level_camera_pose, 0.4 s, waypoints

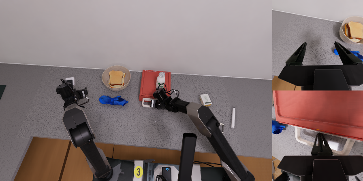R 109 977 504, -33 83 45, 94 34 5, 0. L -344 818 515, -15 57 80, 98 1 18, 94. Camera 1002, -1 85 53, 100 1 0
R527744376467583545594534505000 L414705379485557580598501518094

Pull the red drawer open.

R525743357467583544594534506000 L414705379484557580598501519095
